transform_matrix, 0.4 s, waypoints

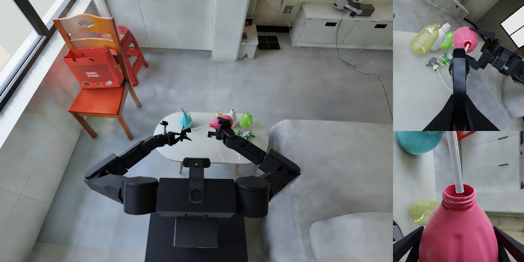R 493 -127 215, 87 34 -37, 42 -7 91, 80. L 402 89 231, 38 -90 -23, -57 -42 71, 11. Camera -168 -9 1261, 50 1 -86, 1 -100 -1
right matrix: -0.277 0.416 0.866 0.493 0.939 -0.073 0.336 -0.127 0.203 0.906 -0.370 0.215; gripper: 0.080
left matrix: 0.730 -0.569 0.380 0.402 0.136 -0.424 -0.895 0.089 0.670 0.705 -0.232 0.231; gripper: 0.011

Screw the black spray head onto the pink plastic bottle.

right matrix: -0.277 0.416 0.866 0.493 0.939 -0.075 0.336 -0.127 0.204 0.906 -0.370 0.215; gripper: 0.062
left matrix: 0.729 -0.570 0.380 0.411 0.134 -0.425 -0.895 0.063 0.672 0.703 -0.234 0.228; gripper: 0.000
